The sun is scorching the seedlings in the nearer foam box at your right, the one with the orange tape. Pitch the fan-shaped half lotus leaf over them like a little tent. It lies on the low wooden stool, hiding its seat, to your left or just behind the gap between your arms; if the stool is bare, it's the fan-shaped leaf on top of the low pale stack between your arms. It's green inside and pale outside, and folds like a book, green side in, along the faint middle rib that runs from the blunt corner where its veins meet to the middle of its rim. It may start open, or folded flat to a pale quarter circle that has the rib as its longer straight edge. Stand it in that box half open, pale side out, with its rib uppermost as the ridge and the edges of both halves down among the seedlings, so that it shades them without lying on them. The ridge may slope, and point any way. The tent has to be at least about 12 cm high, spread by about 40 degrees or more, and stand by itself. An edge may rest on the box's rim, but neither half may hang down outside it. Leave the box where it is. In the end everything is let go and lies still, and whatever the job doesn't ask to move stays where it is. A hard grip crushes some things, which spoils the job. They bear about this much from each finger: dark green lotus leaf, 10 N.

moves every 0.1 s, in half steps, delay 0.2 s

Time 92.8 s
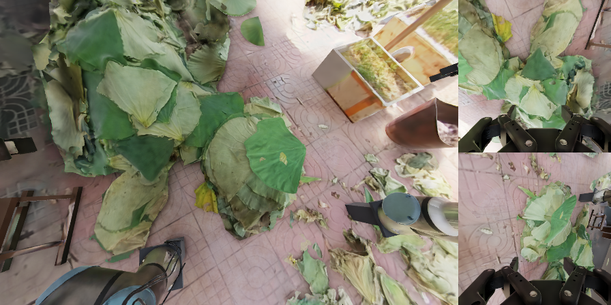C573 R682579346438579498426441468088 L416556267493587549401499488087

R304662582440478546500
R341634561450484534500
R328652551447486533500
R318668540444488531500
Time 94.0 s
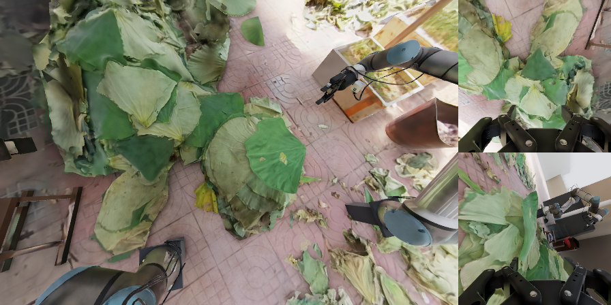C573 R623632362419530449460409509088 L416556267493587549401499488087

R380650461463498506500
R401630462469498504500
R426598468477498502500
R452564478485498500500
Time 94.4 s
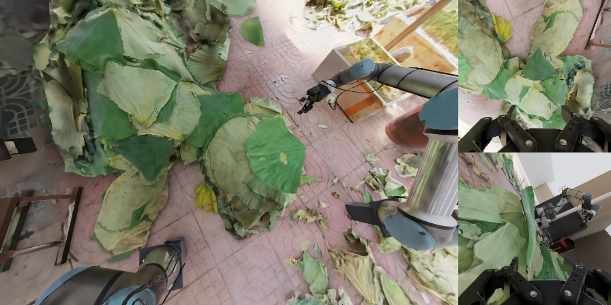C573 R608650359419518444463410524088 L416556267493587549401499488087

R472538487491500500500
R486520493
R492510497
R497506499
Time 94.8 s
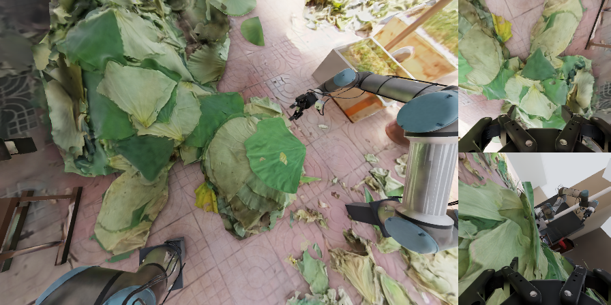C573 R601660355420513442464412530088 L416556267493587549401499488087

R497504499
hold
hold
hold
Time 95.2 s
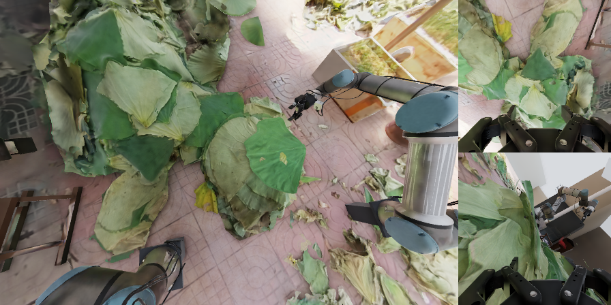C573 R600660355419513442464412531088 L416556267493587549401499488087

hold
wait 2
R493504494500500500460
R483508488500498500460
R476512482500498500460
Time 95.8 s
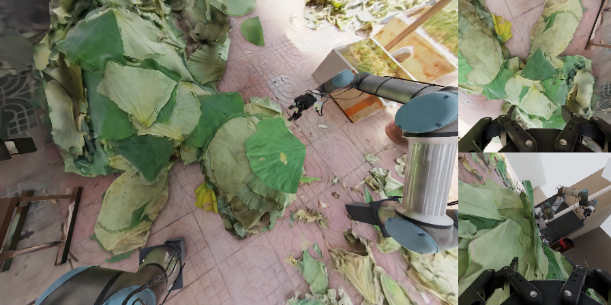C573 R600661355419513442464412531088 L416556267493587549401499488087

R470514479
R467516476500500500460
R464516475498500501472
R463514473498500501485
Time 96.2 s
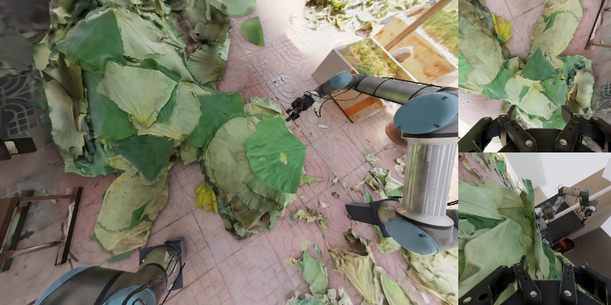C573 R597662353420513442463412531048 L416556267493587549401499488087

R461510474500500500485
R464508475500500500495
R464506475
R461500474
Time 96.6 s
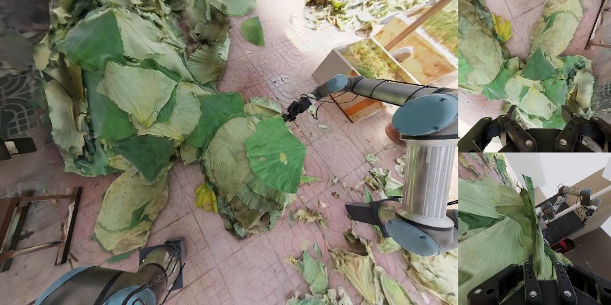C573 R593664350420513442463412532032 L416556267493587549401499488087

R461498474
R460494475
R460492475503500501500
R464490479
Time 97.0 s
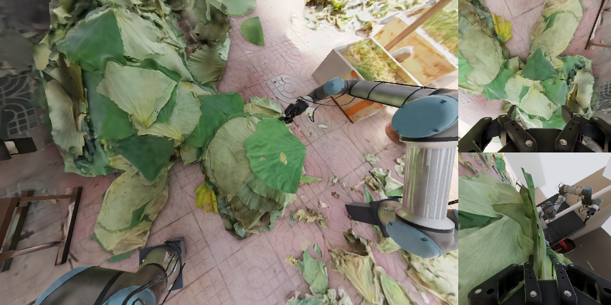C573 R589665346420513442463413532032 L416556267493587549401499488087

R472478487511498506500
R477468493517498508500
R482462499522496510500
R485456500525496511500
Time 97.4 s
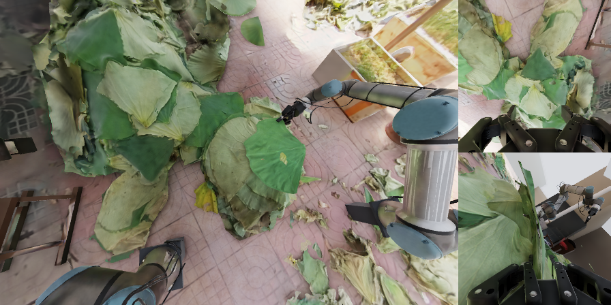C573 R585664344420513442464412530032 L416556267493587549401499488087

R487452501527496512500
R490450502527496512500
R490448502529494511500
R492448502530494513500
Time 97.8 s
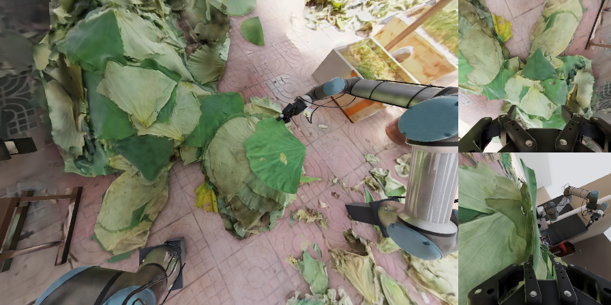C573 R583660344420515442467408521032 L416556267493587549401499488087

R491448500530494513500
R493458499524496509500
R494458496524494509500
R494456496524494509500
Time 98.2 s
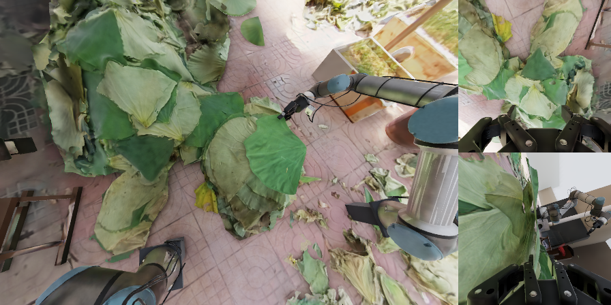C573 R582654344421518442471405510032 L416556267493587549401499488087

R493452494527494510500
R492450493527494512500
R493456494524494509500
R494456492525494511491
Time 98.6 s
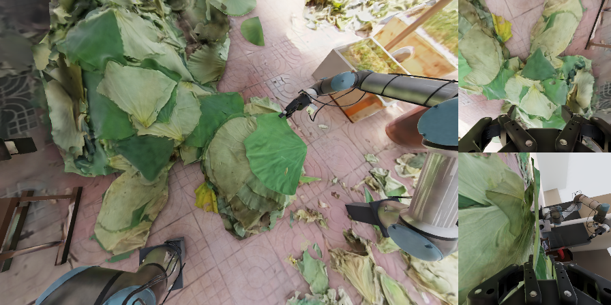C573 R581649343421521442475403499032 L416556267493587549401499488087

R495456489525494511491
R494454487527492510491
R493452485527492512490
R495458489524494509500
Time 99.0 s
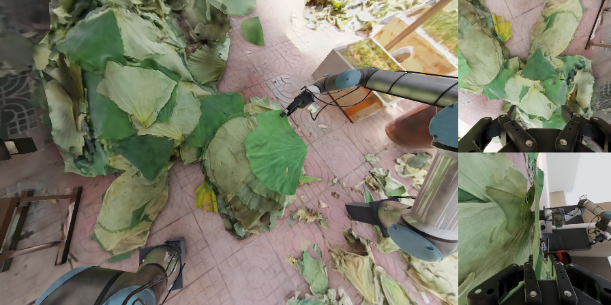C573 R580645343422523442479403490029 L416556267493587549401499488087

R494458487524494509500
R495458485525492511500
R494456483527492510500
R495454480527492512500
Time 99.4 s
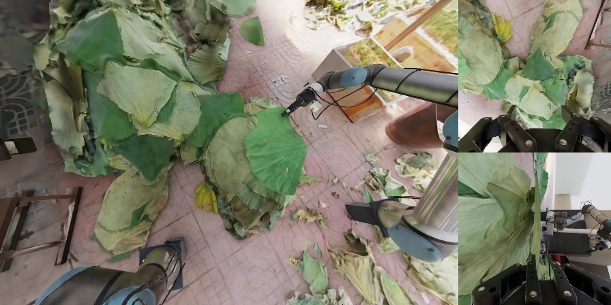C573 R580640341422526443483404479023 L416556267493587549401499488087

R496460482524492509500
R495460480524492509500
R497460479524492509500
R495458476527492510500
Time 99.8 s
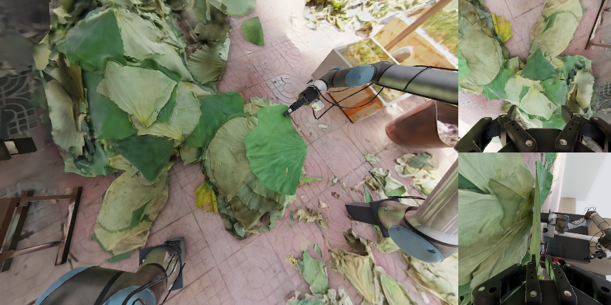C573 R579635338423529443488406468023 L416556267493587549401499488087

R495456476529490511500
R496462478524492509500
R496464478525492506500
R497464475525494506500
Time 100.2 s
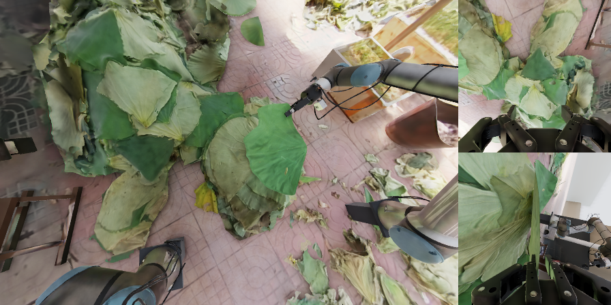C573 R578631336424531444493409459023 L416556267493587549401499488087

R498462472529494504500
R497460470529494504500
R498466472526496503500
R497466470526496503500
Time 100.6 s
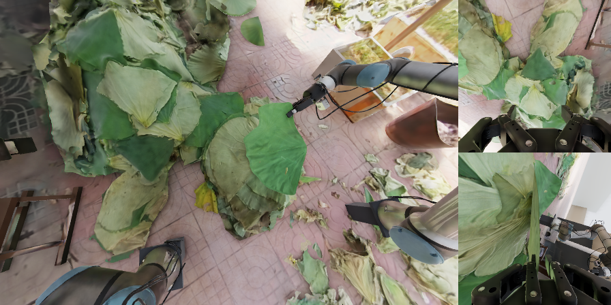C573 R578627333424535445496413450023 L416556267493587549401499488087

R499468470528496503500
R498466468528494503500
R499466465529494502500
R499470470525496502500
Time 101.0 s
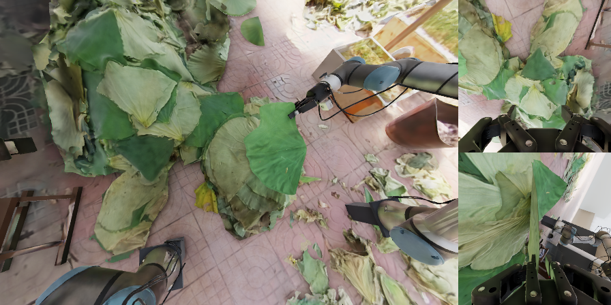C573 R578623330425540447498419441023 L416556267493587549401499488087

R498472468526496503500
R497472466528496503500
R498472463528494503500
R499470461530494504500
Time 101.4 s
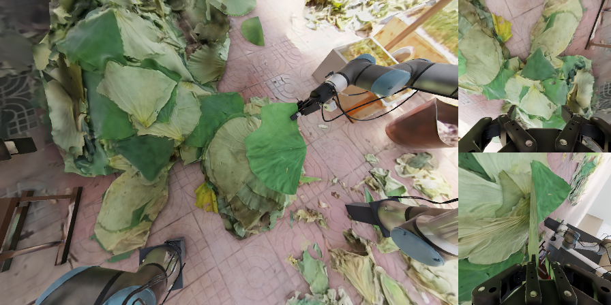C573 R578620325426546451501427431023 L416556267493587549401499488087

R500474467526496503500
R500478471521496503500
R500482476519498502500
R502486479516498501500
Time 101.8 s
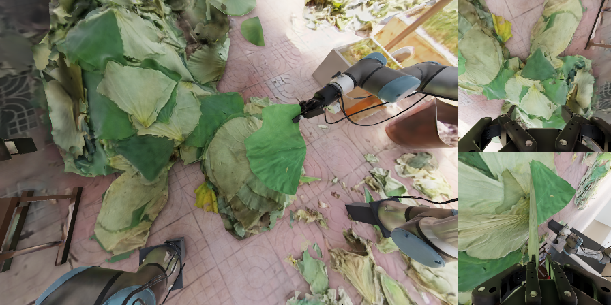C573 R577617321426549454503434425023 L416556267493587549401499488087

R501488482513498500500
R501488484512498501500
R500490487509498500500
R500490487509498500500
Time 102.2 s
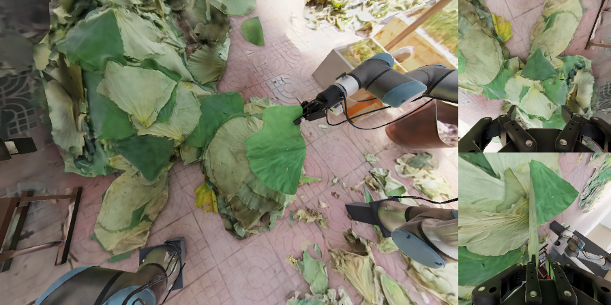C573 R578616318426552457504440420023 L416556267493587549401499488087

R501490488509498500500
R499492489509498500500
R500492491507498501500
R500492491507498501500
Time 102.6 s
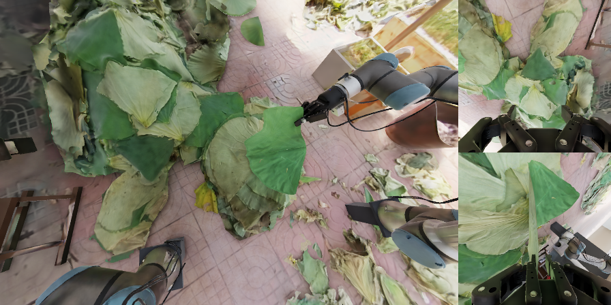C573 R578615317426553458505442418023 L416556267493587549401499488087

R501492493507500501500
R501492493507500501500
R501492493507500501500
R501494493
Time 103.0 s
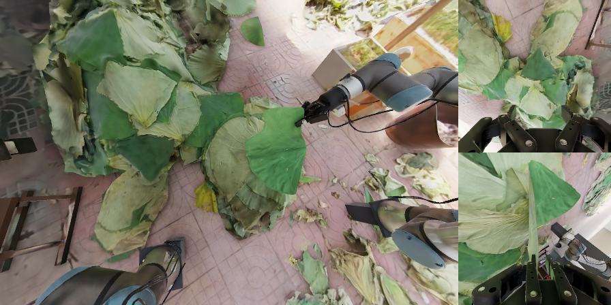C573 R578615316426554459505445417023 L416556267493587549401499488087

R501494493
R500494491504498500500
R498492492506498499500
R498492492507498501500
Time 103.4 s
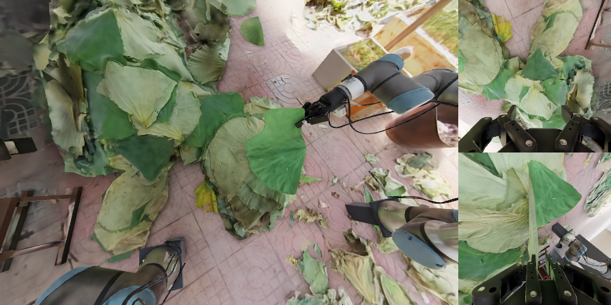C573 R578614315426555460505446416023 L416556267493587549401499488087

R499492494
R500494496
R501496497
R500496500
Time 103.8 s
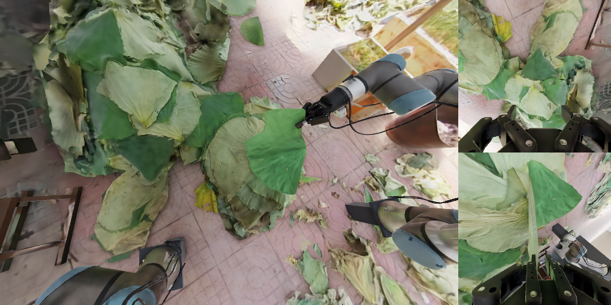C573 R578614314427556461506448415023 L416556267493587549401499488087

hold
hold
hold
hold
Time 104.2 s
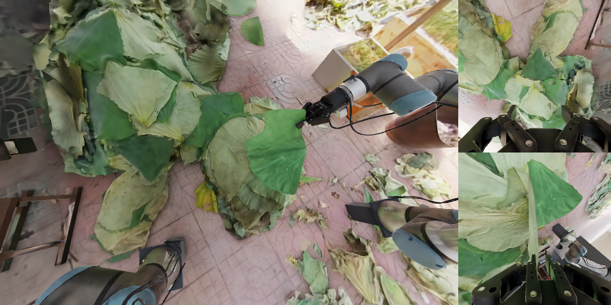C573 R578613314426556462506449414023 L416556267493587549401499488087

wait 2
R501496488506498499500
R503492479513496499500
R503490468520496500500
R503488459523494498500
R504490461523494498500
R503490459526494499500
R504492456527494501500
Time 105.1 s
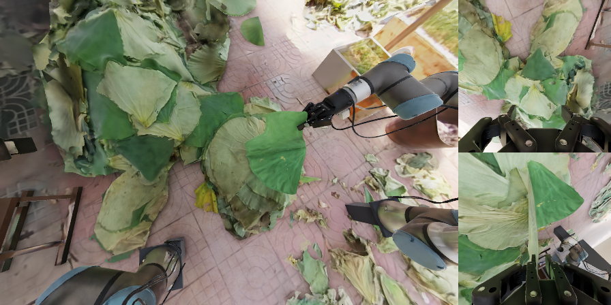C573 R578612310427559465508457410023 L416556267493587549401499488087

R503494454528494503500
R504494452530494504500
R504496461525496502500
R504498461525496502500
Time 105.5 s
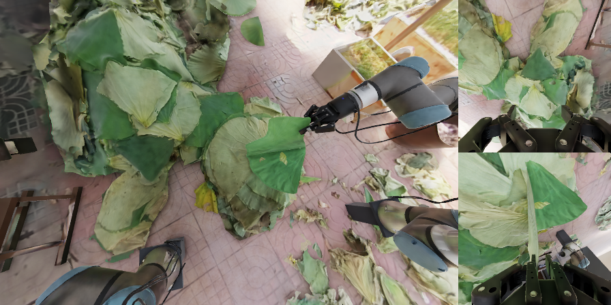C573 R578611306428562469510466407023 L416556267493587549401499488087

R506500460526496503500
R506500455528496503500
R505502454529494504500
R504502461523496502500
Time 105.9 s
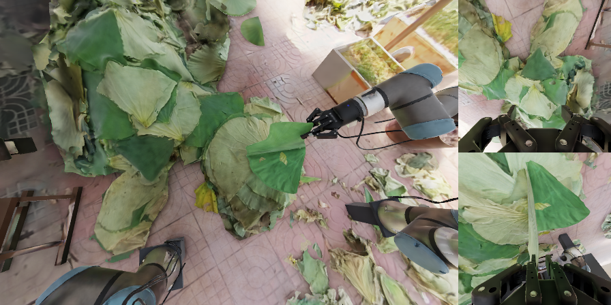C573 R579610301428565475513476404023 L416556267493587549401499488087

R506502460525494502500
R505504458525494502500
R506506455528494503500
R507508453530494504500
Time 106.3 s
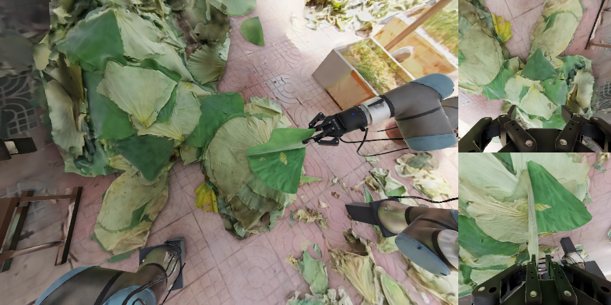C573 R579610296428566480515487402023 L416556267493587549401499488087

R506506460526496503500
R506508460526496503500
R506508460526496503500
R507510457528494503500
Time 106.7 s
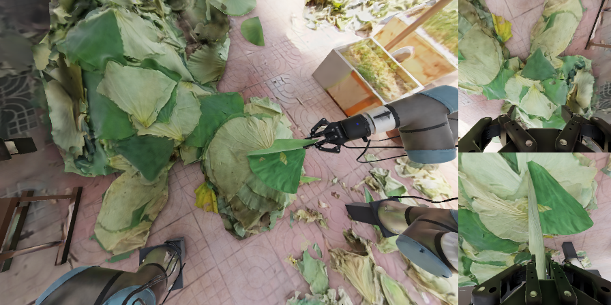C573 R580611291427567487517499402023 L416556267493587549401499488087

R508510455530494504500
R507508464523496502500
R507510462525496502500
R507512462526496503500
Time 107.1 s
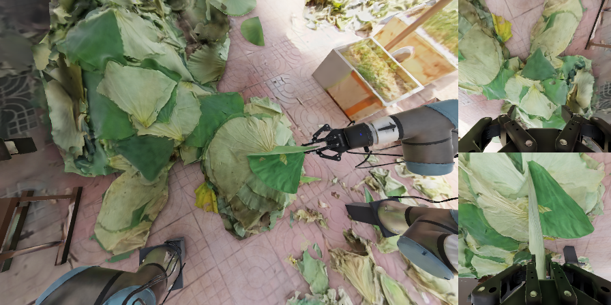C573 R580612286426567493519510402023 L416556267493587549401499488087

R507514459528494503500
R508516456530494504500
R507514464523496502500
R507516464524496504500
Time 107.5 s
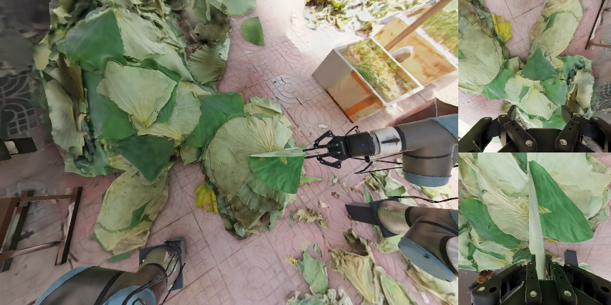C573 R581613282426567499521521405023 L416556267493587549401499488087

R507518464526496503500
R508520461528494503500
R509522458530494504500
R508518465523496502500
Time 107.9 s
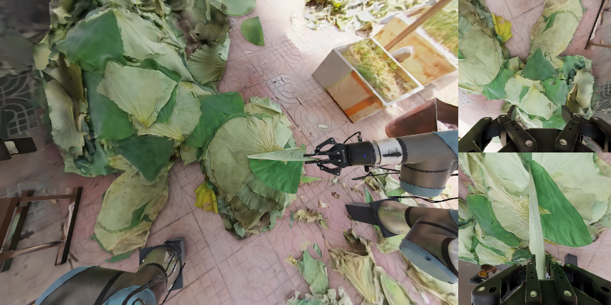C573 R582615277425565505522533408023 L416556267493587549401499488087

R508520465523496502500
R508524465525496502500
R510526465528494503500
R511530462529494504500
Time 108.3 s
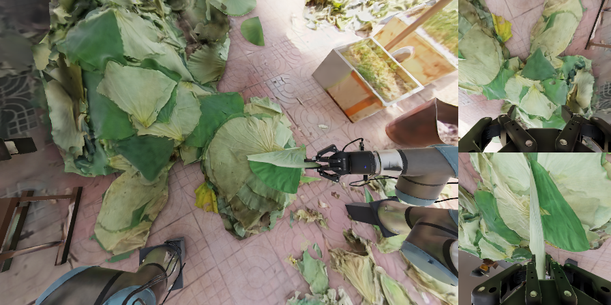C573 R583616273424564510524542412023 L416556267493587549401499488087

R509526467523494502500
R510526469523496502500
R509526472523496502500
R509526472523496502500
